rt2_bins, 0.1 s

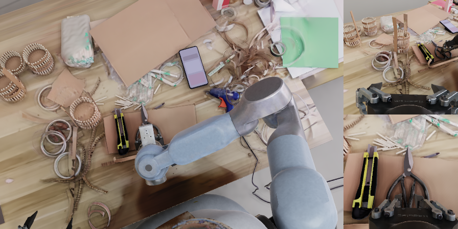R 412 -67 18, 44 -13 -89, -29 -96 0, 26. L 295 282 185, 60 -48 -64, -62 -78 1, 103. Camera 106 4 1322, 25 -13 -96, -47 -88 0

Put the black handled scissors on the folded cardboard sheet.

0 128 128 128 128 128 128 255 128 128 128 128 128 128 0
